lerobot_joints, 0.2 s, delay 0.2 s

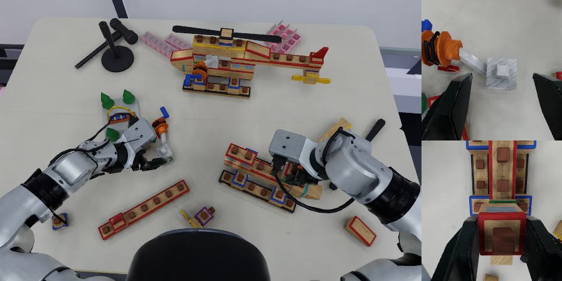R joints -76 -79 53 -25 44 74 57, 252 -167 132, 10 27 -96, 92 -40 -2, 31. L joints -60 73 -65 -3 -62 26 -26, 323 124 69, 38 -59 -71, -84 -54 0, 55. Camera 63 -5 700, 42 1 -91, 1 -100 0
{"right_j1.pos": -75.9, "right_j2.pos": -79.5, "right_j3.pos": 53.1, "right_j4.pos": -24.7, "right_j5.pos": 43.6, "right_j6.pos": 74.0, "right_j7.pos": 56.5, "right_grip.pos": 38, "left_j1.pos": -60.3, "left_j2.pos": 73.3, "left_j3.pos": -64.9, "left_j4.pos": -3.3, "left_j5.pos": -62.4, "left_j6.pos": 26.0, "left_j7.pos": -25.6, "left_grip.pos": 67}

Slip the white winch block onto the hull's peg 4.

{"right_j1.pos": -75.5, "right_j2.pos": -79.5, "right_j3.pos": 52.9, "right_j4.pos": -24.5, "right_j5.pos": 43.3, "right_j6.pos": 74.3, "right_j7.pos": 56.3, "right_grip.pos": 0, "left_j1.pos": -60.3, "left_j2.pos": 73.3, "left_j3.pos": -64.8, "left_j4.pos": -3.3, "left_j5.pos": -62.3, "left_j6.pos": 26.1, "left_j7.pos": -25.6, "left_grip.pos": 68}
